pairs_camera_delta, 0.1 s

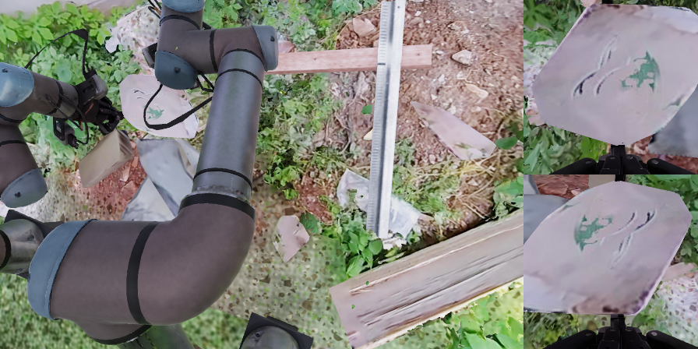R -205 -245 888, -20 26 94, -48 -87 13, 0. L -375 -154 886, 28 2 96, 40 91 -14, 0. Camera 955, -17 -7 -98

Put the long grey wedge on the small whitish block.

R: position x=+0 y=+69 z=-22 rotation rx=-1.8 ry=+0.3 rz=-10.4 | L: position x=+23 y=+93 z=-23 rotation rx=-1.2 ry=+0.8 rz=-10.1 grip=+1
